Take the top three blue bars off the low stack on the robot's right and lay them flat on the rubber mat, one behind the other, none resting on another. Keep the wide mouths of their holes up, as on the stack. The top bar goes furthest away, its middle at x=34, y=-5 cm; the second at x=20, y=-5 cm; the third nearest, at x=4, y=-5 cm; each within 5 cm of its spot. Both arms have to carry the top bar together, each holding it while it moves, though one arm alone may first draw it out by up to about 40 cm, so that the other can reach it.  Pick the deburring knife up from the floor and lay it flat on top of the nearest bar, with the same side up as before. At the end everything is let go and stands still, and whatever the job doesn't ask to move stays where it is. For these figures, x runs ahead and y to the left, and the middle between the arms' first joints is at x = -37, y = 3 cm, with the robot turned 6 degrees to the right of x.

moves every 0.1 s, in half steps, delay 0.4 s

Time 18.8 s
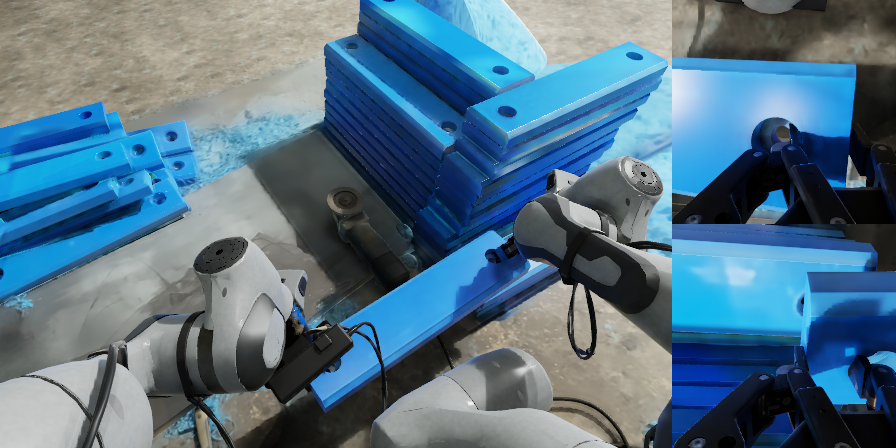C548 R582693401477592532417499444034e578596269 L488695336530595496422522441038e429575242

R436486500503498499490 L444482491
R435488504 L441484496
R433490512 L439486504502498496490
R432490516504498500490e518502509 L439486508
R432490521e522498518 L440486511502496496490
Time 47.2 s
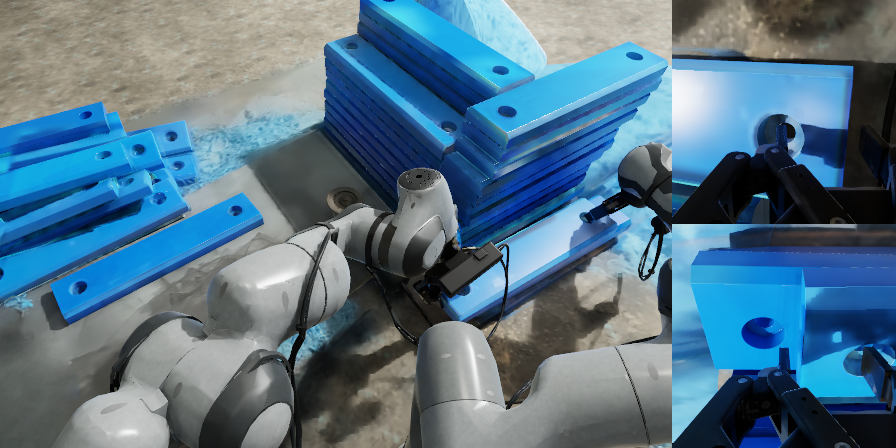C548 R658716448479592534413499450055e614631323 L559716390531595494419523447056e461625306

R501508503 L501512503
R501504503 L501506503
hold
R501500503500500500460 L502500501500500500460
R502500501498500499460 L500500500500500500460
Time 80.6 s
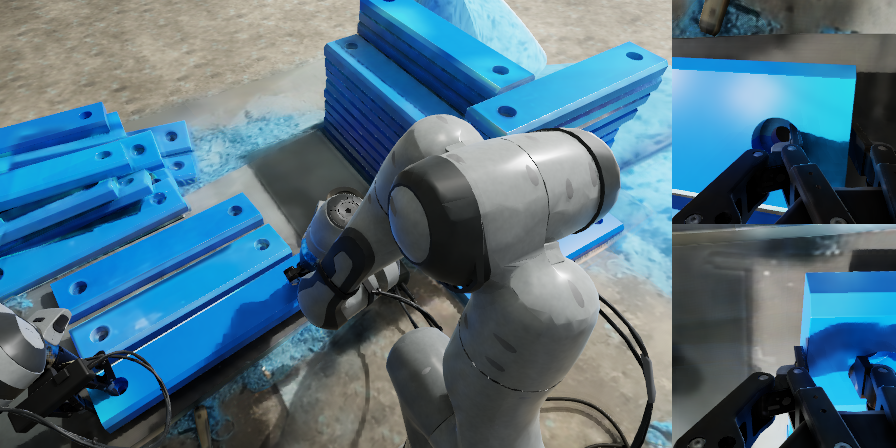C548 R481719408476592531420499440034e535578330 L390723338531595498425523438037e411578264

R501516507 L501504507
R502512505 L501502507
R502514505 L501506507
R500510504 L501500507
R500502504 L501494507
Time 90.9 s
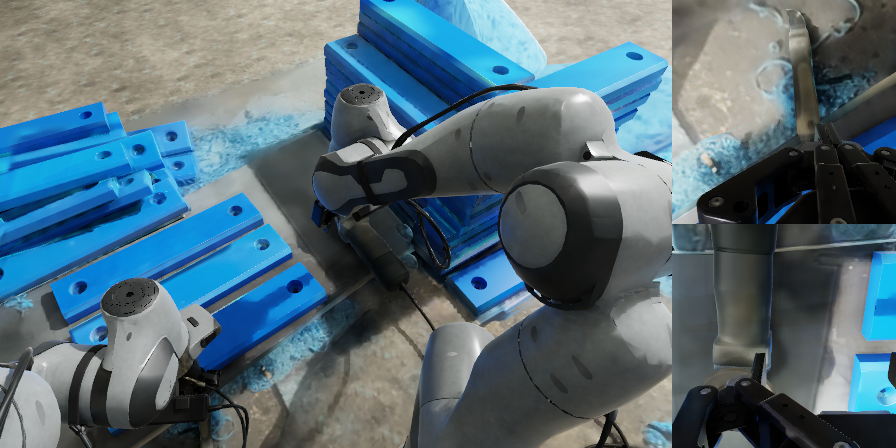C548 R502694422493599509418499442087e559578322 L433715336500600500400500494000e422574246

L504510493498492499525
L505514491498492499516
L506514494500494500506
L506514494500494500500
L505514491500492500500
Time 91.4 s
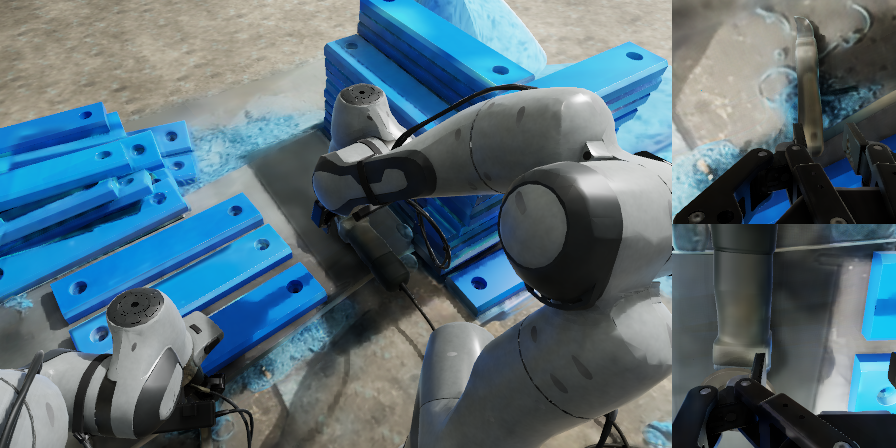C548 R502694422493599509418499442087e559578322 L434718333500600500401500488038e423575248

L504512493500494500500
L502506496
hold
hold
hold
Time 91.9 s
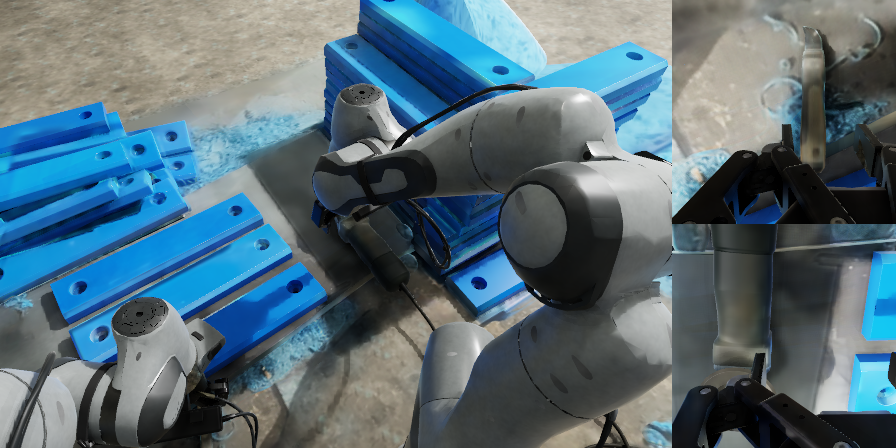C548 R502694422493599509418499442087e559578322 L435722331500600499402500482049e423575250

hold
L501516498
L502532496
L502544496
L500538500
L499528502
L500514500
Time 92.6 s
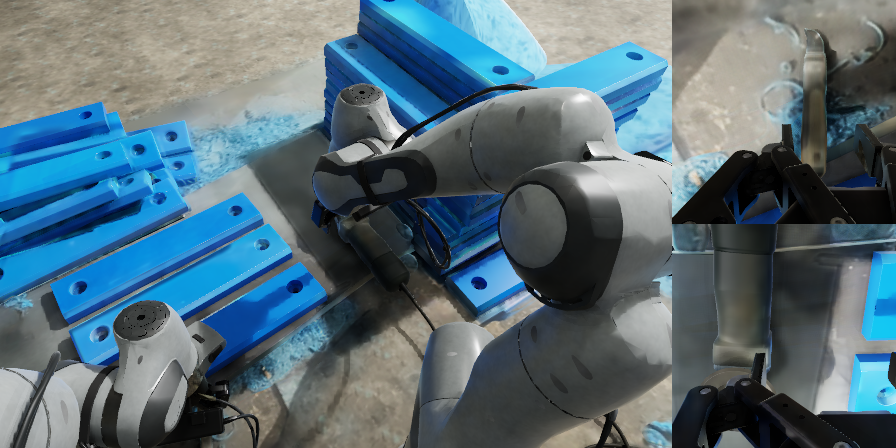C548 R502694422493599509418499442087e559578322 L435724331500600499402500482049e423575251

L500514500
L500514500
L500518500
L501516503
L499512502
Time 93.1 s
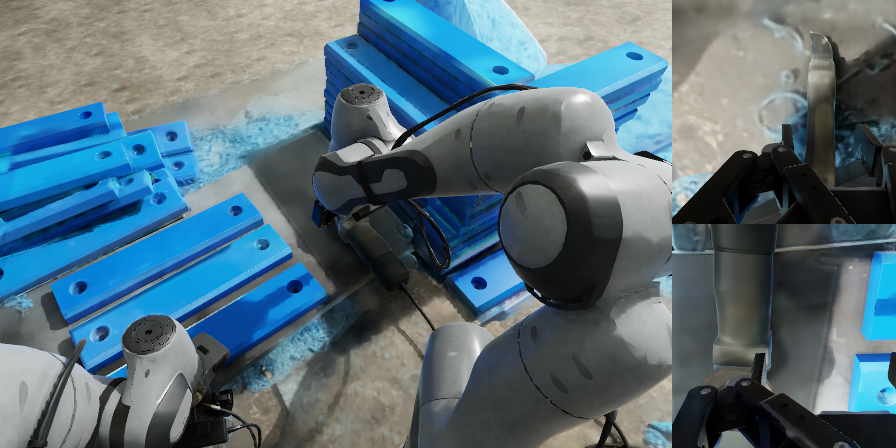C548 R502694422493599509418499442087e559578322 L435731330500600499402500481049e423577261

L499514502
L500514500
L500508500500498500460
L499500502500498500460
L499498502500500500460
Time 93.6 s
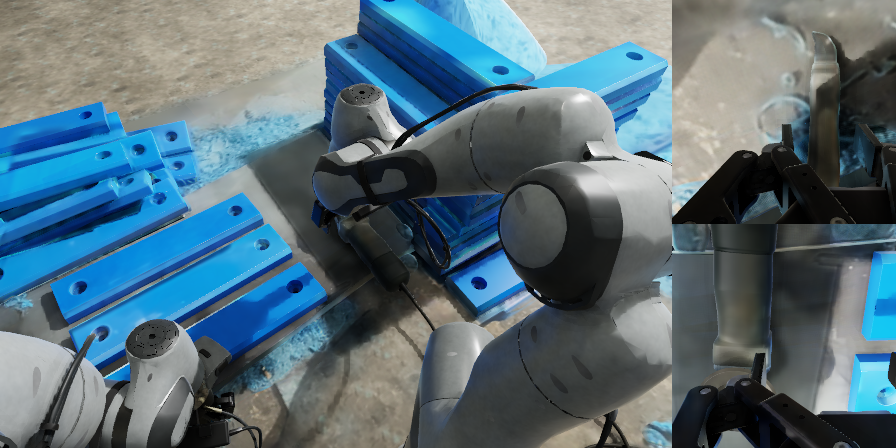C548 R502694422493599509418499442087e559578322 L435735331500600499402500482049e423578265

L498498499500500500466
L499500497500500500476
L499500497500500500477
L499486497500500500477
L500474500
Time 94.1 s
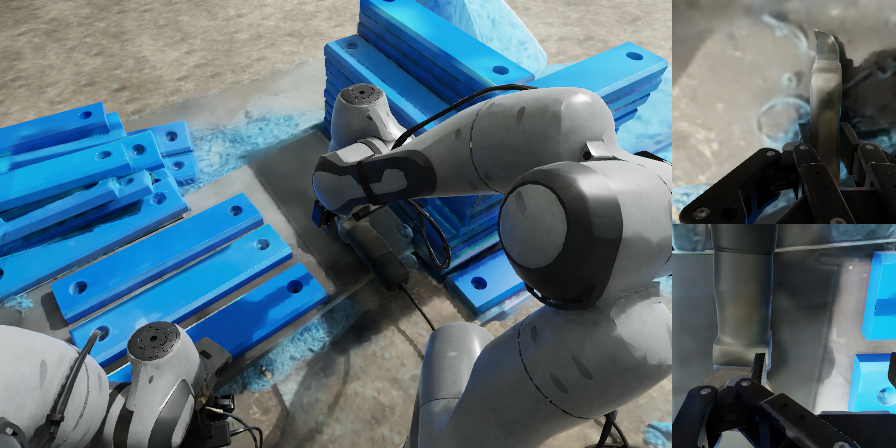C548 R502694422493599509418499442087e559578322 L435736331500600499402500481024e423578266

L500436500
L504412497
L500412504497508501490
L497434514495516502490
L491470529493520501490
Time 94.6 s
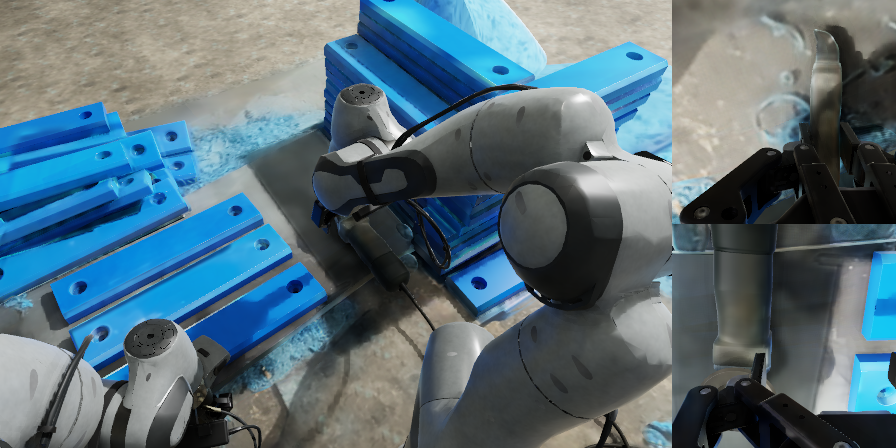C548 R502694422493599509418499442087e559578322 L435732331500600499402500481024e423577262

L487484536492524502490
L487496536492524502490
L488500539492524502490
L487502538492524502490
L485502537494524503490
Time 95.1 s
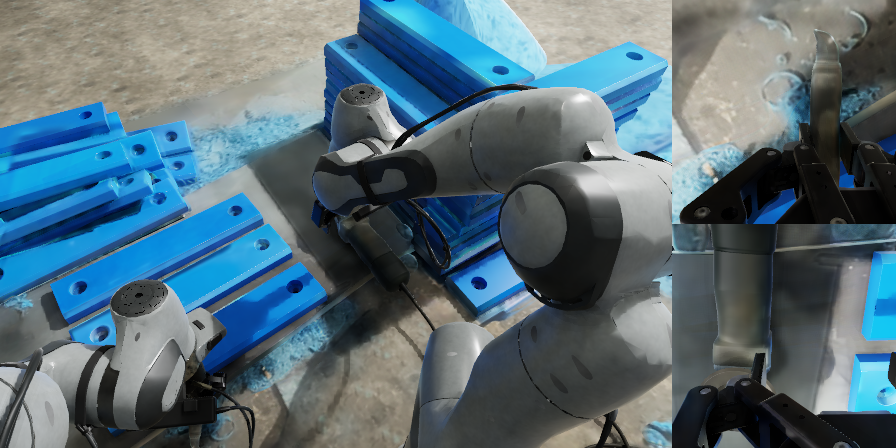C548 R502694422493599509418499442087e559578322 L434716334499600496400499493024e423575247

L488500539494524503490
L489500537492524502490
L487500538492524502490
L487502538492524502490
L487502536492524502490
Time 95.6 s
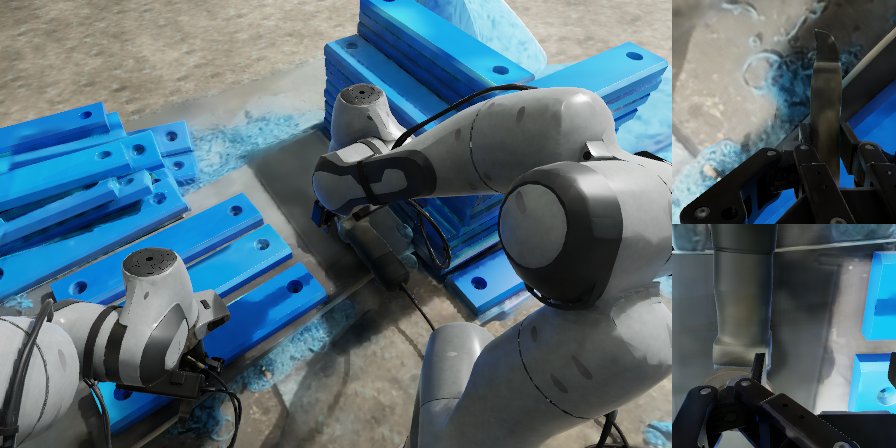C548 R502694422493599509418499442087e559578322 L431716343495599490401497516024e422576258

L487500536492524502490
L486500540494524503490
L487500538494526503490
L487502536492526502490
L487502536492524502490
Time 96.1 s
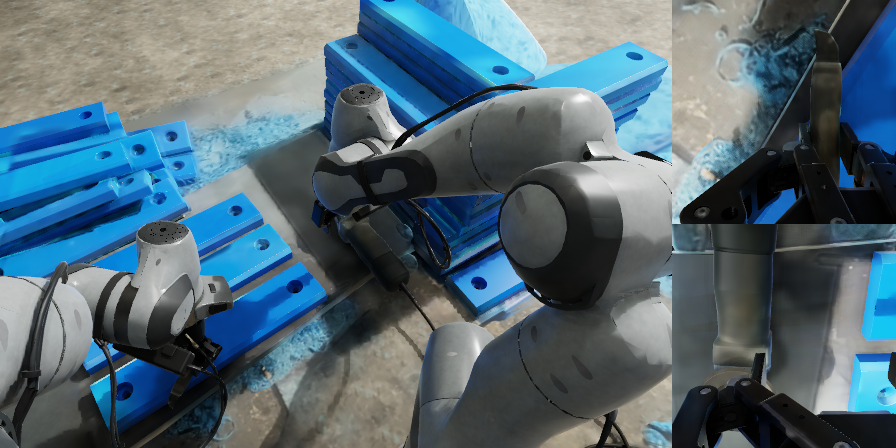C548 R502694422493599509418499442087e559578322 L428716351491598485407498538024e422578268

L487504538495522502490
L488506535495520502490
L493506521495512502490
L496512512497506501490
L498516508499504502490
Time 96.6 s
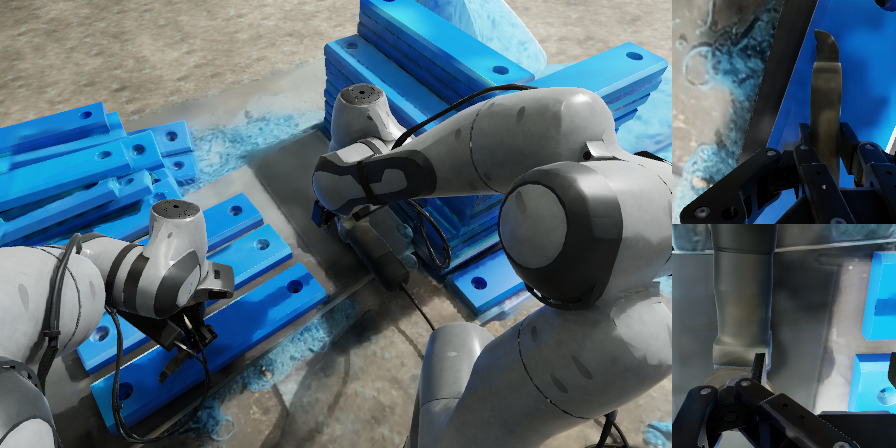C548 R502694422493599509418499442087e559578322 L425716360485597481419499558024e422582276

L499520506500504500490
L498516508
L499512506
L500512504
L500516504
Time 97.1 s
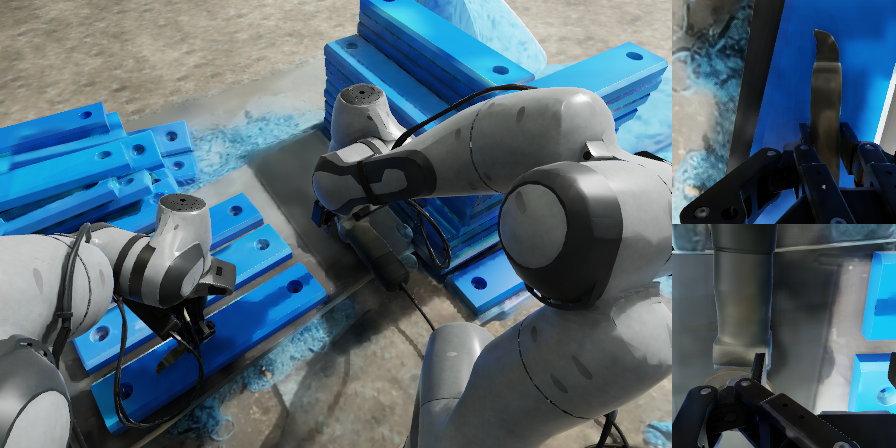C548 R502694422493599509418499442087e559578322 L424718364483596479424501565024e421584281

L500516504
L498508504
L498502504
hold
hold
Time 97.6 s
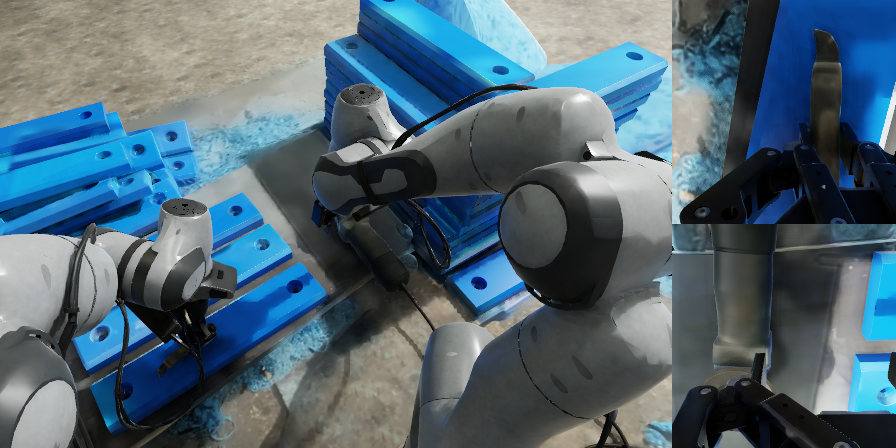C548 R502694422493599509418499442087e559578322 L424722364484596479425501566024e421585283

hold
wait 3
L502500501499500502529
L502500501499500502529
L502500501500500500529
L500500500500500500519
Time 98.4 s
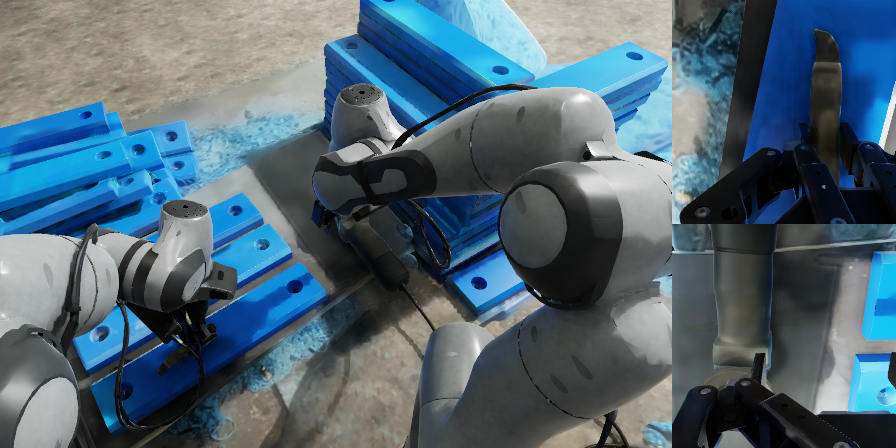C548 R502694422493599509418499442087e559578322 L424722364483596480425501566024e421586284

L498486499500500500519
L501470498500502500509
L501432498500502500523
L502406496500500500515
L502396496498500499523
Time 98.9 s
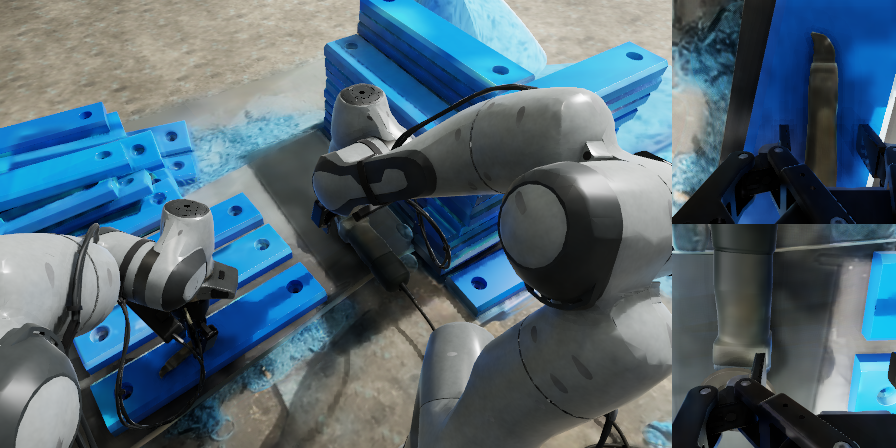C548 R502694422493599509418499442087e559578322 L424722365483596480425500566053e421585283

L502406496498500499513
L501444498498500499511
L501474498
hold
hold
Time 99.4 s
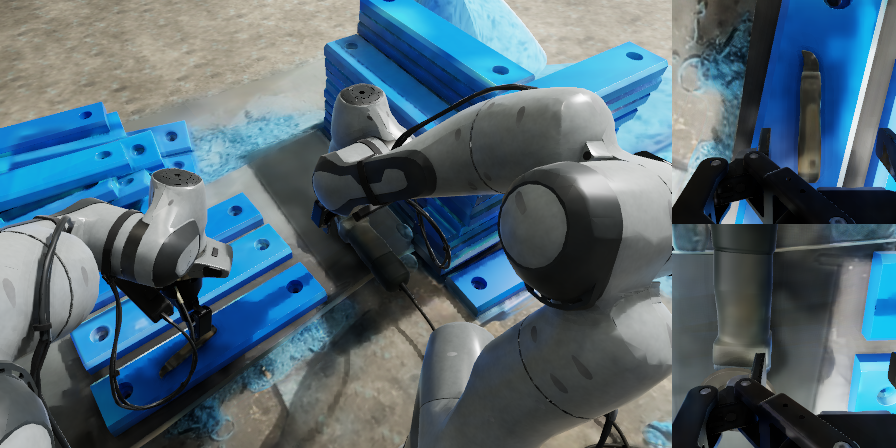C548 R502694422493599509418499442087e559578322 L424703365482596480425500566080e422581274

hold
hold
hold
hold
hold
